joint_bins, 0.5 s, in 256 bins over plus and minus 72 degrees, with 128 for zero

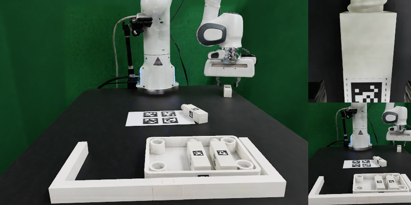R joints 81 19 0 -169 4 187 141, 51 295 44, 0 0 -100, 34 94 0, 49. Camera 1021 -97 274, -95 7 -29, 9 100 -2

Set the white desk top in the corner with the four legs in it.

128 134 128 130 128 132 128 64
